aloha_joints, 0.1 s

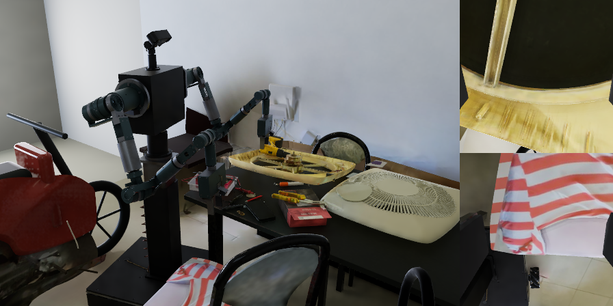R joints -68 78 96 -111 12 130 0, 454 -384 167, 7 -1 -100, -4 -100 0, 63. L joints -110 -88 102 -114 -10 133 -17, 431 411 161, 0 -2 -100, 0 -100 2, 80. Camera 979 -1680 897, -32 88 -34, 94 34 0
[-1.916, -1.543, 1.783, -1.993, -0.166, 2.318, -0.304, 1.00, -1.189, 1.358, 1.681, -1.944, 0.209, 2.263, 0.005, 0.79]

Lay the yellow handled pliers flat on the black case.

[-1.916, -1.543, 1.783, -1.993, -0.166, 2.318, -0.304, 1.00, -1.138, 1.460, 1.575, -1.894, 0.124, 2.174, 0.094, 0.79]
